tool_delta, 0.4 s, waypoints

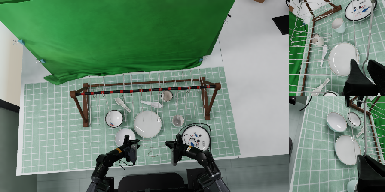R 128 1296 60, -70 63 32, -5 -49 87, 2. L -39 1309 61, 66 64 39, 4 49 -87, 25. Camera 1524, 0 97 24, 100 0 0

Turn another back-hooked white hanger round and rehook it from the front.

R500501500500500500498 L500501502500501500475
